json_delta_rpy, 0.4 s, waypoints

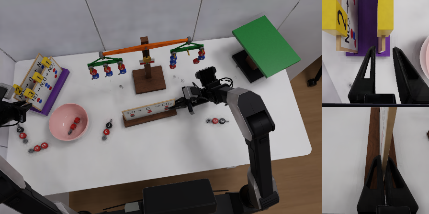R 375 -69 55, -10 96 -28, 99 10 -1, 4. L 440 461 127, 59 -29 -75, -45 -89 -1, 25. Camera 84 16 944, 32 -5 -95, -15 -99 0

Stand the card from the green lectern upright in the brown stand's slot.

{"right": {"position": {"x": 1.7, "y": -0.7, "z": -0.2}, "rotation": {"roll": 0.4, "pitch": -0.6, "yaw": 0.1}, "grip": 0.40}, "left": {"position": {"x": -20.9, "y": -16.7, "z": 33.8}, "rotation": {"roll": -0.7, "pitch": 0.1, "yaw": 0.0}}}
